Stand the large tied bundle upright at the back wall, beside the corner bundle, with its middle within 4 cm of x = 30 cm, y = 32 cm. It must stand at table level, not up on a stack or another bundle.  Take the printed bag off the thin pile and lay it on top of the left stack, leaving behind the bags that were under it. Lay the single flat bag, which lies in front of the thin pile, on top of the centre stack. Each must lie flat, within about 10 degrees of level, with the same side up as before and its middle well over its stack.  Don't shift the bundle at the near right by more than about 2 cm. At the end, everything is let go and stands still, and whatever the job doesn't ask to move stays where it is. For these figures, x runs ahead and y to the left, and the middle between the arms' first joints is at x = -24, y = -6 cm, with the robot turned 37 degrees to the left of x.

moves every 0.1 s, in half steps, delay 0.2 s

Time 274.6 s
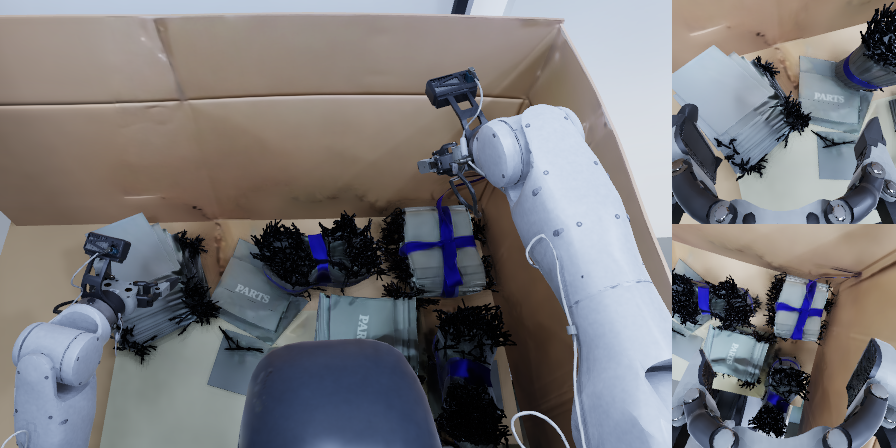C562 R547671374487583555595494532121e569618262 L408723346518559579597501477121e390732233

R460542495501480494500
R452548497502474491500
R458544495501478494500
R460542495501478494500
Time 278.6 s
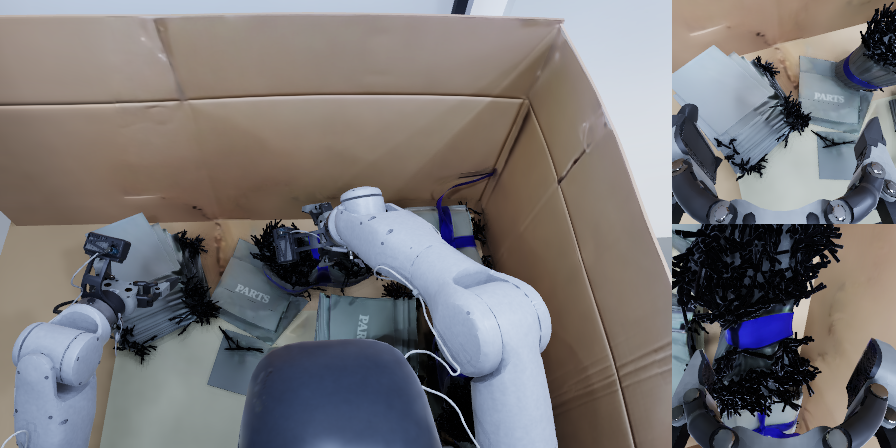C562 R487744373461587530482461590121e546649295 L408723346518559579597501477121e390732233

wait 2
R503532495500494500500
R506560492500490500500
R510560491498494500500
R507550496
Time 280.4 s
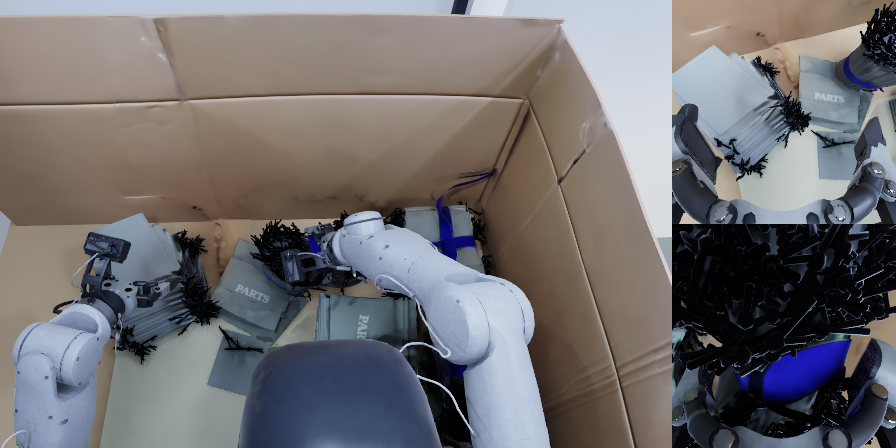C562 R487765371459587528478461589121e547662301 L408723346518559579597501477121e390732233

R500504502
hold
hold
hold
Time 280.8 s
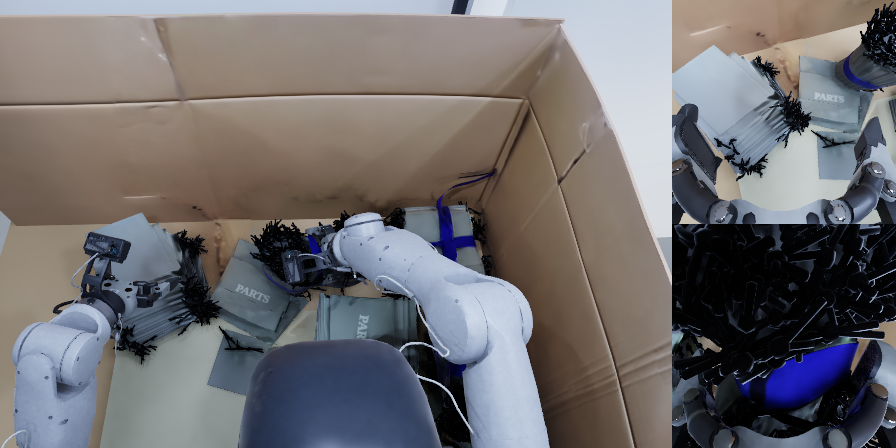C562 R487766372459587528478461589121e547663301 L408723346518559579597501477121e390732233

hold
R502502500500500498460
R502502500500500498460
R500500500500500500460
R501506494498500499460
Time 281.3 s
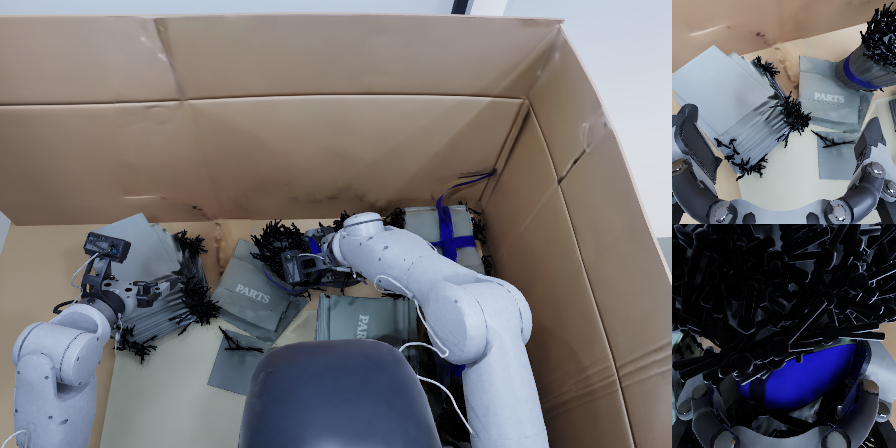C562 R487766372459587528478461589099e547663301 L408723346518559579597501477121e390732233

R503506493498500499460
R503506493498500499460
R503506493498500500460
R503506493498500500460
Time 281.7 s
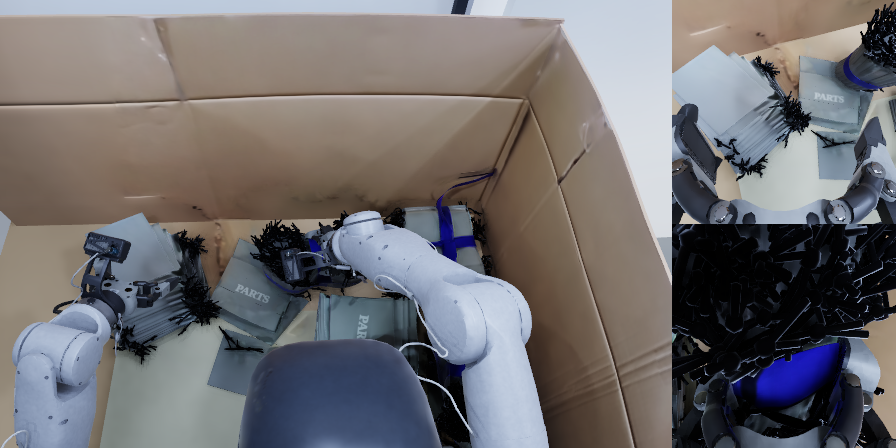C562 R487766373460587529478460589081e546663301 L408723346518559579597501477121e390732233

R501506494
R501506494
R501506494
R501506494
R501506494
R501506494
R501506494
R501506494
R501506494
R501506494
R501506494
R501506494
R501506494
R502482500500502498490
R504460507500506498490
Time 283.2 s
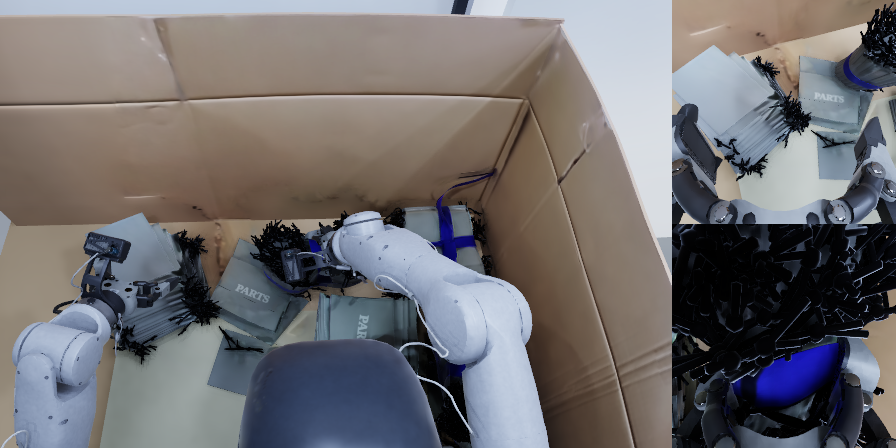C562 R487766373459587529478460589081e547663301 L408723346518559579597501477121e390732233

R507448529504508499490
R505440558509510502490
R512456577509512502490
R515476585508512500490
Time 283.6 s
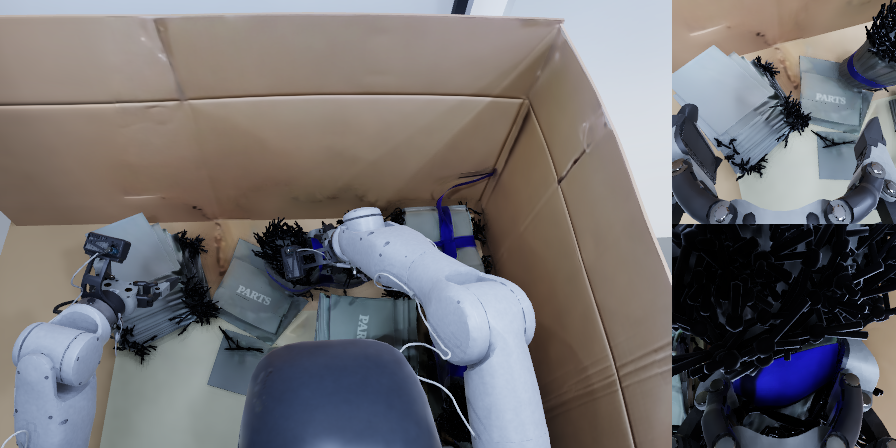C562 R489762373463588528480463591080e546661300 L408723346518559579597501477121e390732233

R511490555506508501490
R507490550507506503490
R508490554506506501490
R512486559508508500490
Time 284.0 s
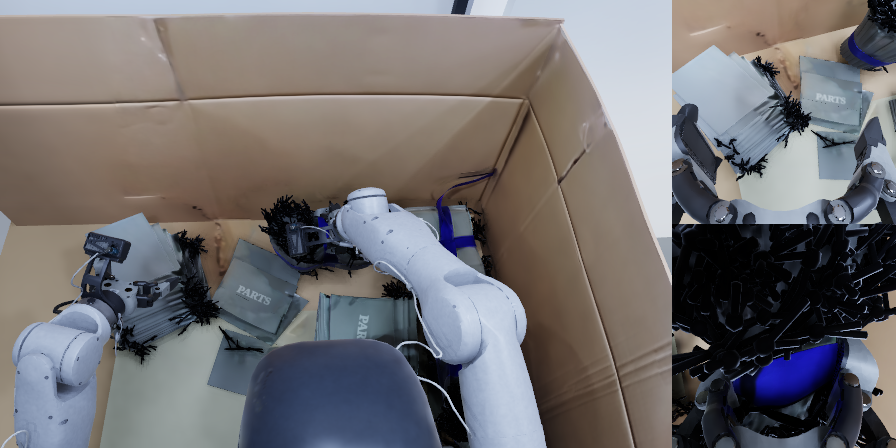C562 R492760384465588532486461591079e546667302 L408723346518559579597501477121e390732233

R505486540507506503490
R500496529505504503490
R500502527
R500500527
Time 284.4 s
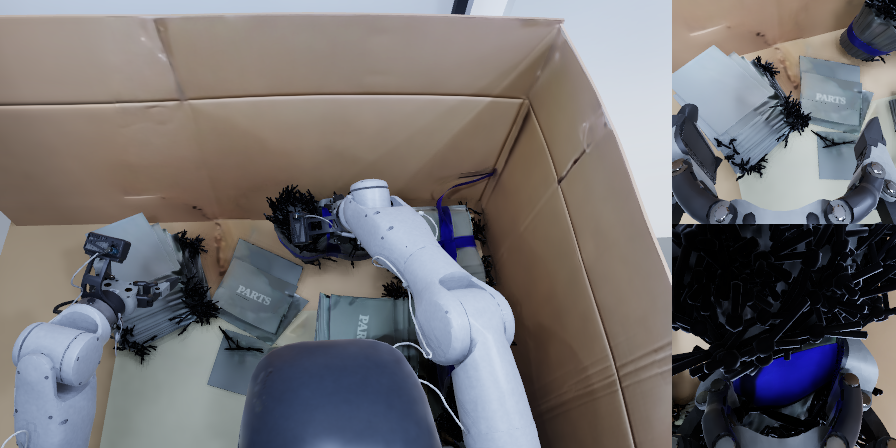C562 R494761391467588535489460591079e544673303 L408723346518559579597501477121e390732233

R499494523507502503490
R498492519507502503490
R499494515
R499496515
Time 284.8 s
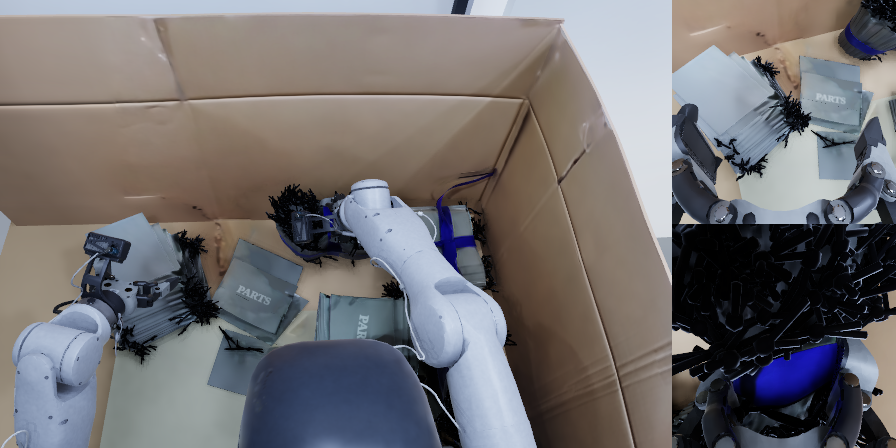C562 R495764393467588535489459591079e543679303 L408723346518559579597501477121e390732233

R498494517
R498496517
R499496515
R503494512
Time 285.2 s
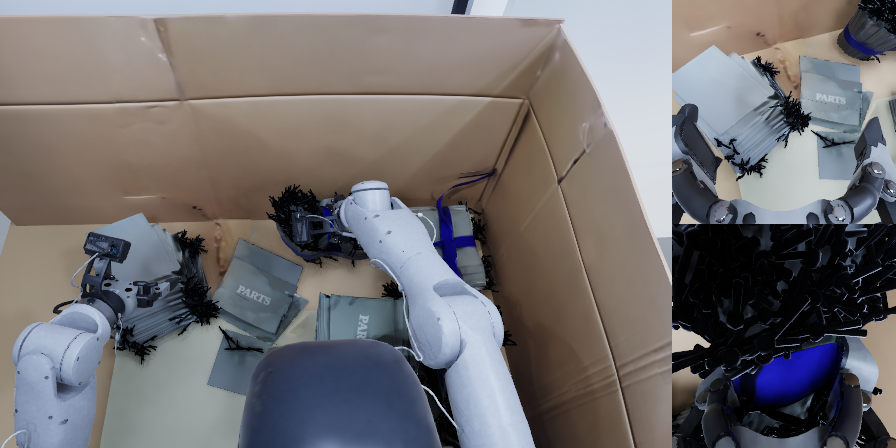C562 R495766394467587536490459591079e543681303 L408723346518559579597501477121e390732233

R504494509
R504494509
R504494509
R506494509
R504494507
R503494505
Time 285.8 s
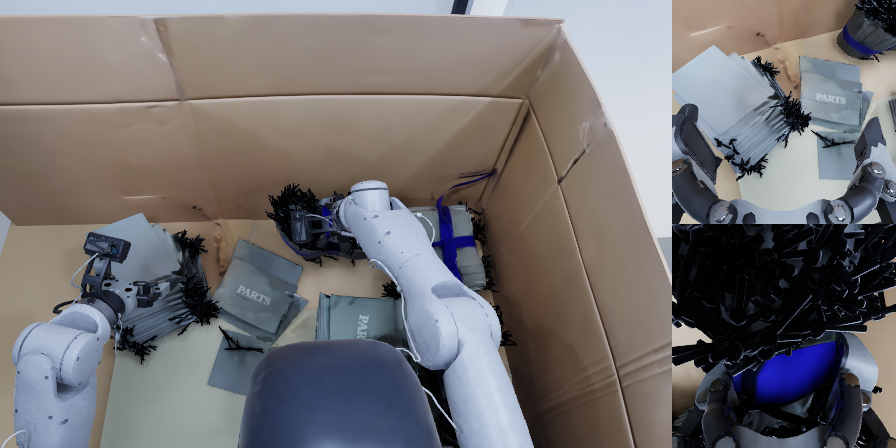C562 R494766394466587536490458590079e542682303 L408723346518559579597501477121e390732233

R503494505
R503494503
R501494504
R497496503
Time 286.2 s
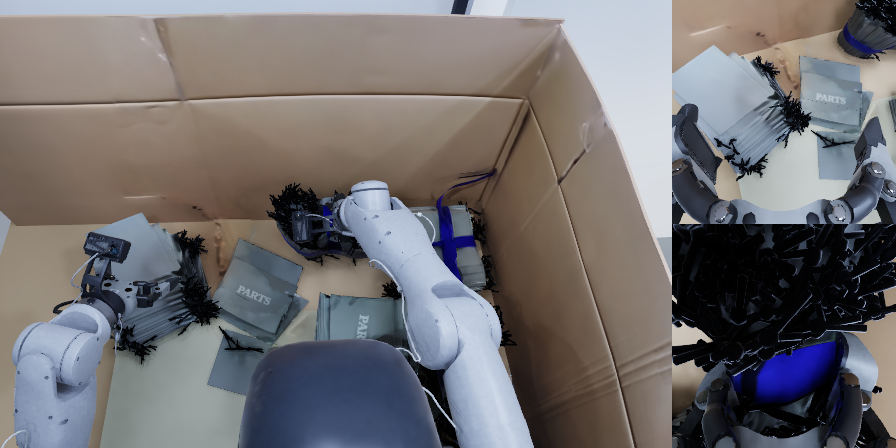C562 R495766395467587537490458590079e542682303 L408723346518559579597501477121e390732233

R497496503
R496498499
R496500499
R496498501
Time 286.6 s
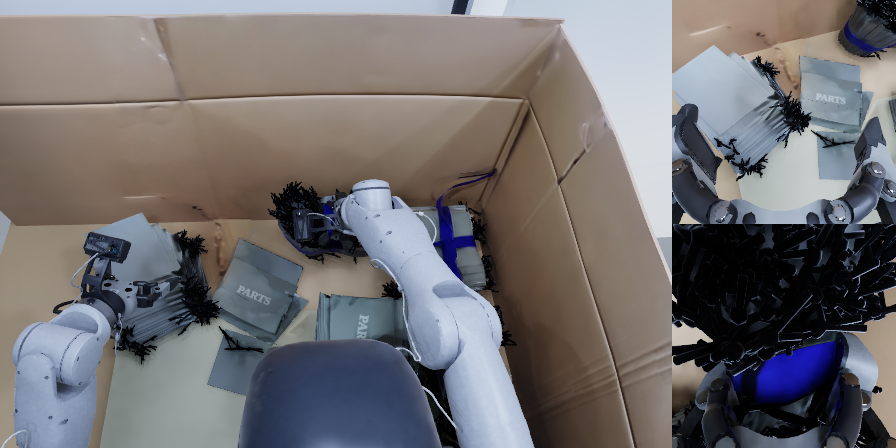C562 R495765396467587537490458590079e543682303 L408723346518559579597501477121e390732233

hold
hold
hold
R500500498500500500540
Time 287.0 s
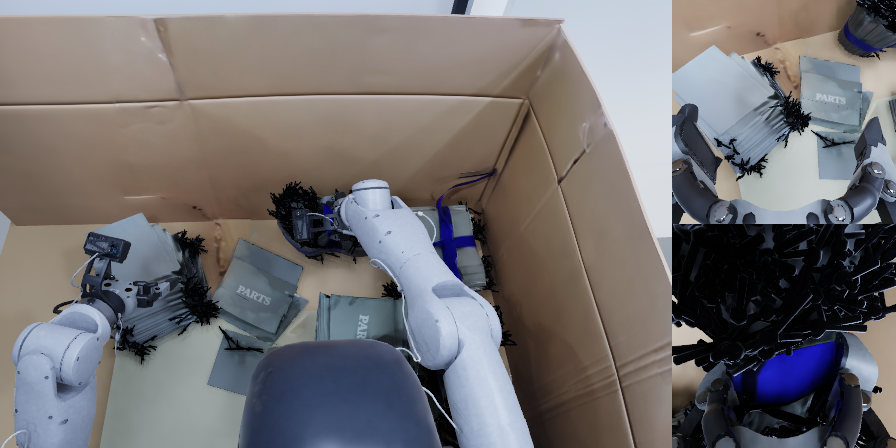C562 R495765396467587537490457590079e542682303 L408723346518559579597501477121e390732233

R500500498500500500540
R500500500498500500535
R501506496498500499516
R499506496
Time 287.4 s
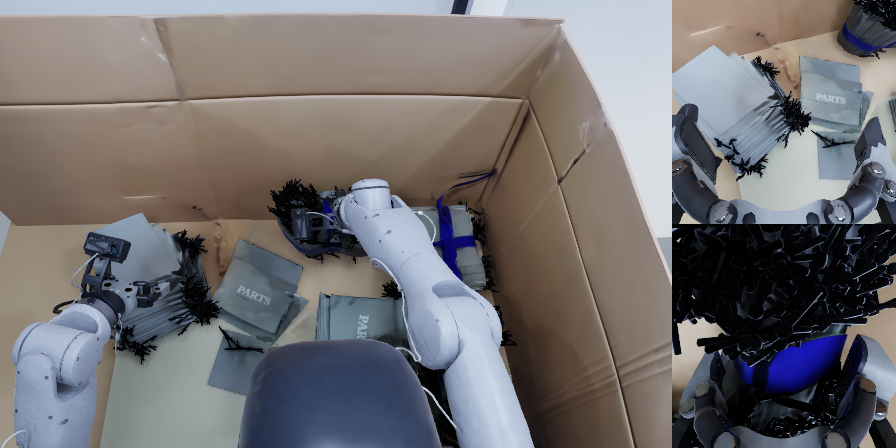C562 R495764396467586538490457590110e542682303 L408723346518559579597501477121e390732233

R499506494
hold
hold
R502476500
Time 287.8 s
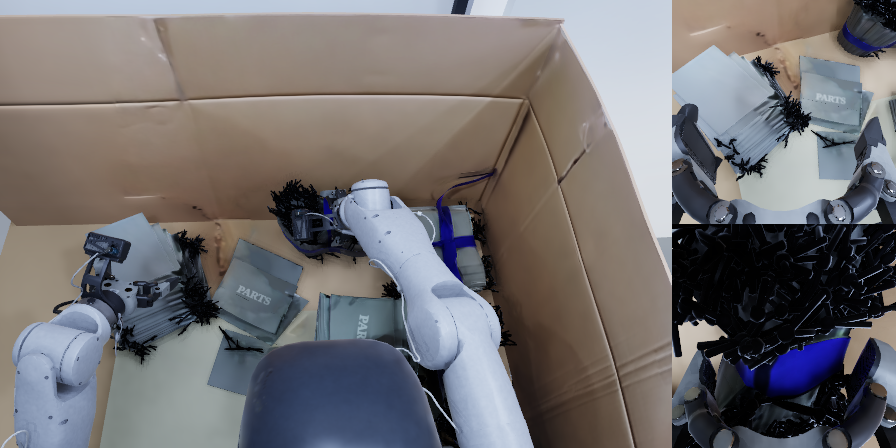C562 R495765396467587537490457590119e542681303 L408723346518559579597501477121e390732233

R502450500
R502422500
R505412495
R504402489
R505400487
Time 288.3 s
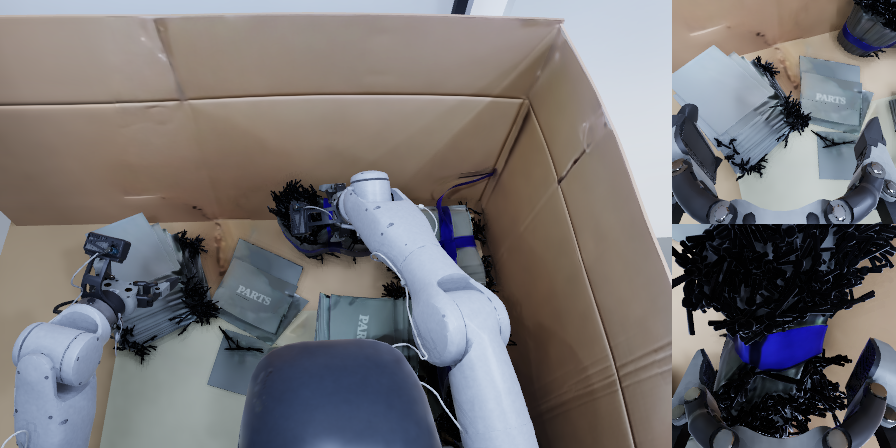C562 R494755394467587537490458590119e544673302 L408723346518559579597501477121e390732233

R503438495
R504476501
R504500499
hold
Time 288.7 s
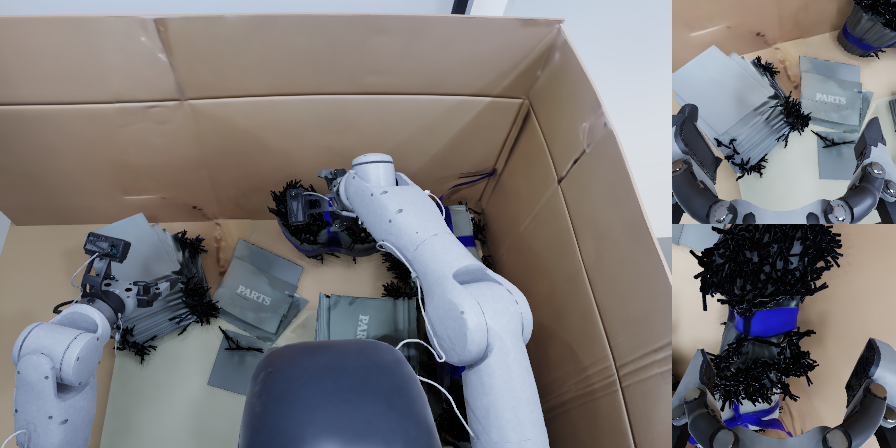C562 R494740393467587537490457590119e546661300 L408723346518559579597501477121e390732233

hold
hold
R521478495497512507500 L514514499496512507460
R539454489496526511500 L526528498493524516460
R536458494499520506500 L520524499494518512473e463464492
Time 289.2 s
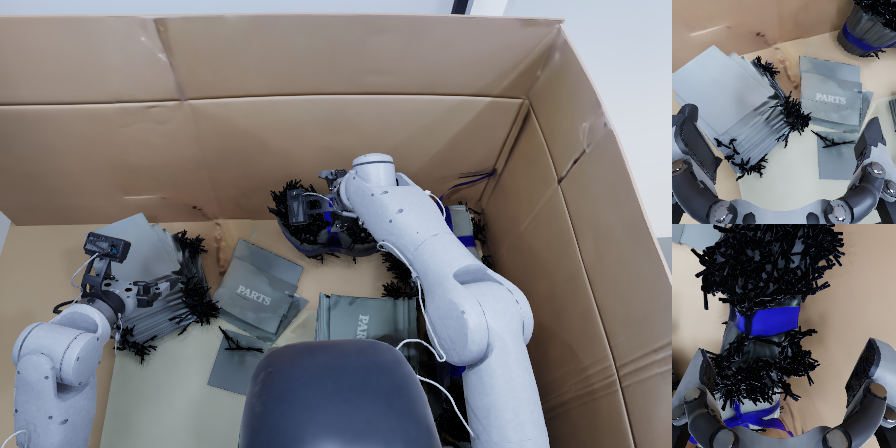C562 R495740392467587537492458590119e547659300 L408724346519559578597502475114e389731233

R533458490497520507500 L521524501494518510492e457456493
R539454483496528509500 L524536497490524517500
R533458490500520508500 L520528497493518512500
R533458490498518509500 L520524499494518512500
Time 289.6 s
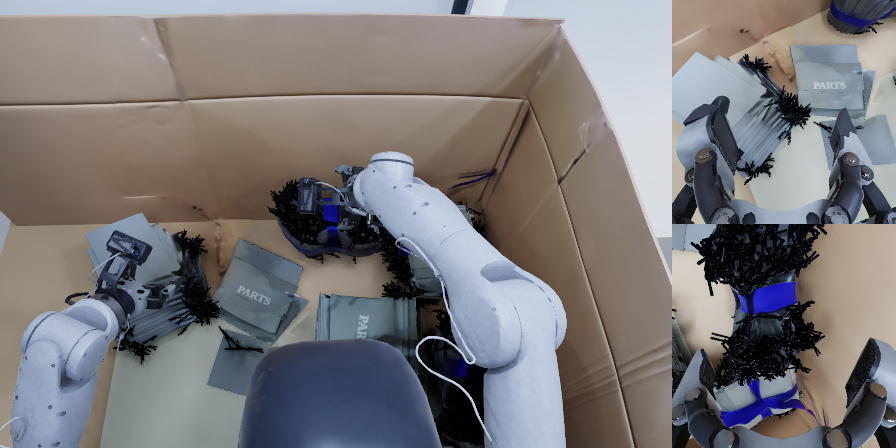C562 R502731390468586541511460591119e553650297 L413729346525565572591510460081e383726233

R542454486496526509500 L527530500493524516500e470460513
R533458492499520506500 L521522501494518512500e470458511
R530458489498520509500 L518524498493518514500
R540454485496528511500 L526530498491526516500
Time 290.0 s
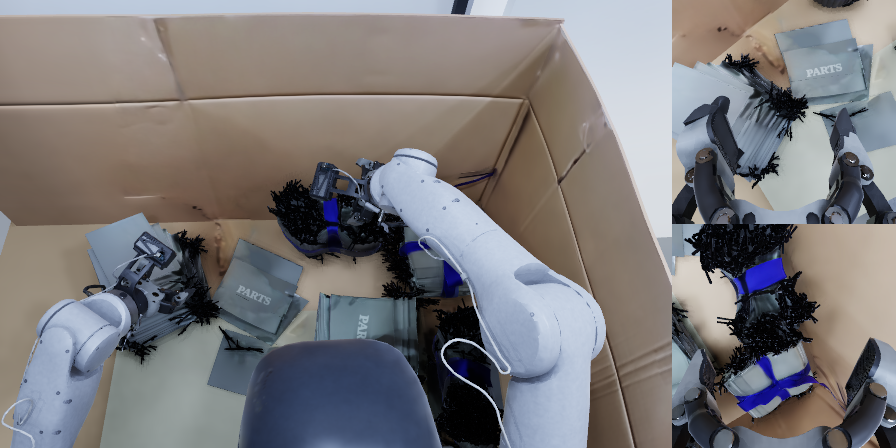C562 R510723388470584545528463589119e560642292 L418734345529571565583516446081e379720235

R533460492497520507500 L518522500494518512500
R533460490497520507500 L517522502494516512500
R540452485496528511500 L525530500493524516500e491478531
R531458491500520508500 L519522502494518512500e489474523
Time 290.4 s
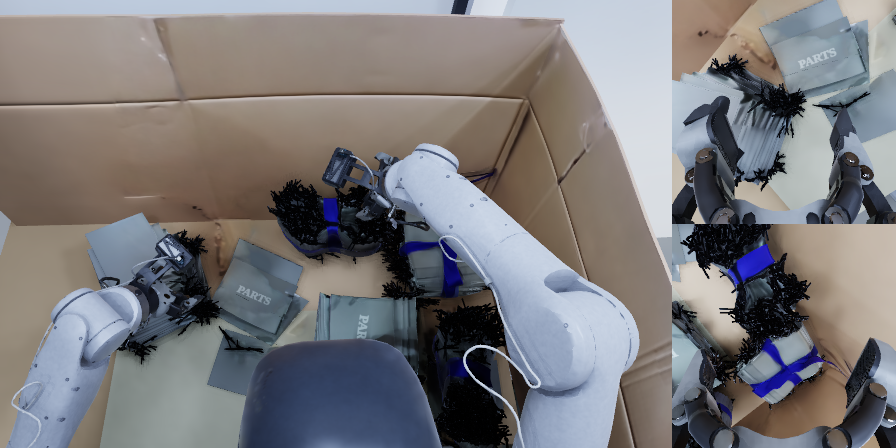C562 R517715386473584547544467584119e565636287 L423740345531576557572520434081e377717239

R531458491500520508500 L515522503495518513500
R540454485496526509500 L523530501493526516500
R533460490497520507500 L519524502494518512500
R533460490500520508500 L515524505494518512500
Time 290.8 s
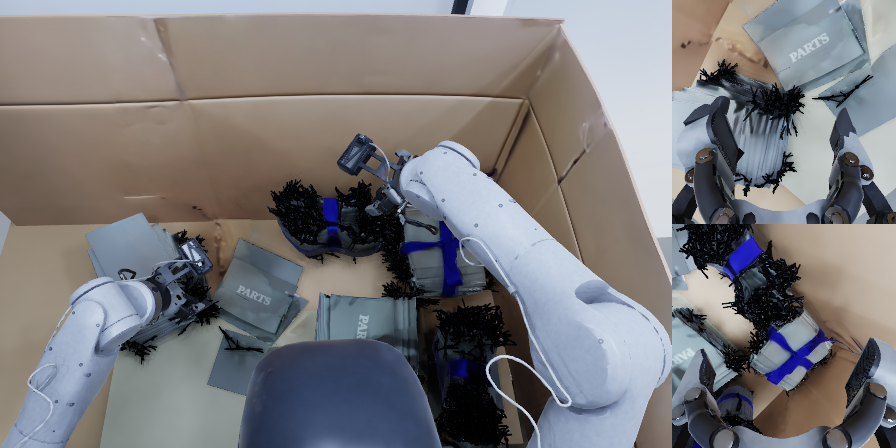C562 R524706383476583550560473575119e569632282 L427745345531582548558524422081e377714245

R542456486496526511500 L519532502493524516500e502486536
R535460492497520507500 L515524503494516512500e496478528
R535460492499522506500 L511524504495518513500
R542454486498528509500 L513534505493526516500
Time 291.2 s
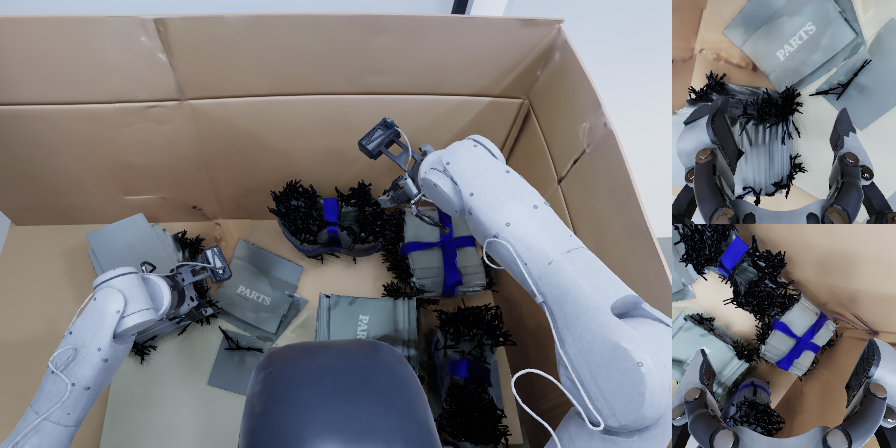C562 R531698381479583552573479564119e574628277 L431751345530587540543525413081e379714251

R535462490500520508500 L513528503494518510500
R535462492498520509500 L511526504494516512500e501478531
R544456486494528510500 L512534506493524516500e503472538
R536458494499522506500 L505526505495518513500
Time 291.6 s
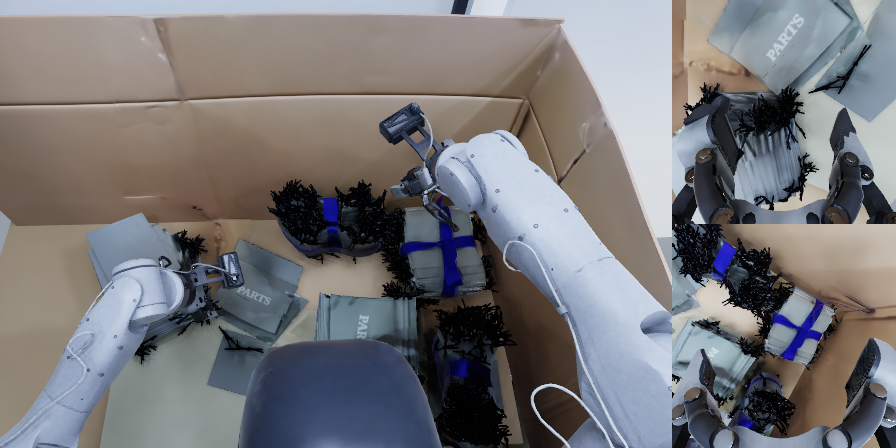C562 R537690379482582554583483553119e577625272 L434756345528590533530524408081e380713256

R533458492500520508500 L508526506494518512500
R544454486496528511500 L508536506493526516500
R537460493499522506500 L507528504494518512500e509480531
R536458494499520506500 L505528505494516512500e508474533
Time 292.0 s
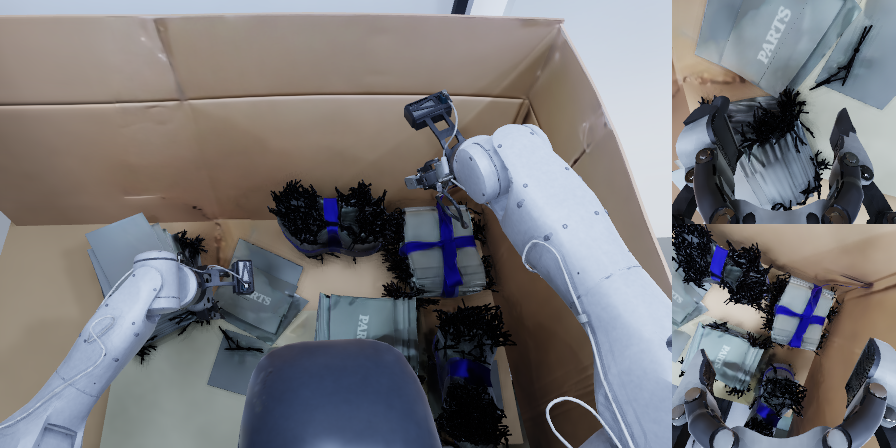C562 R545682376487583554593492537119e579623268 L436764346522595524510522403081e382710263

R542454488496528509500 L498536509494524518500
R536458494500522508500 L505530505494518512500
R514482499503508503500 L502530508495520515500
R506498499 L502540510492526520500
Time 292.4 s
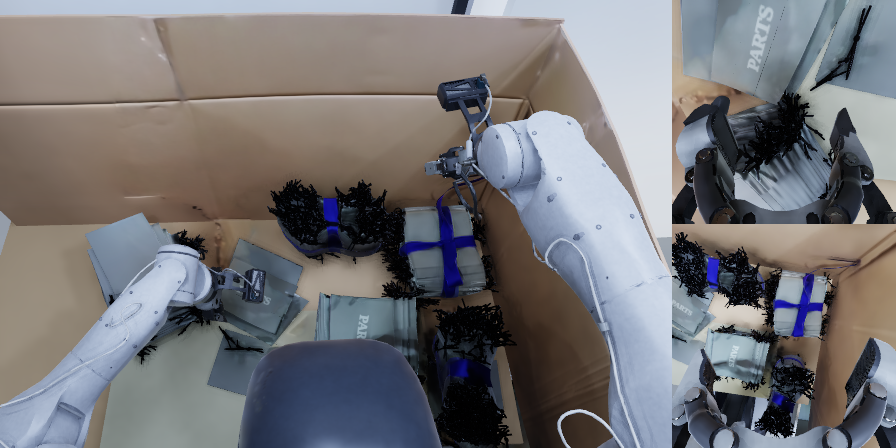C562 R552673374491584554598498520119e580622264 L437771346516597516493518402081e385705271

L498542509491528523500
L496534509494524518500
L494526510495520515500
L495514505498510509500
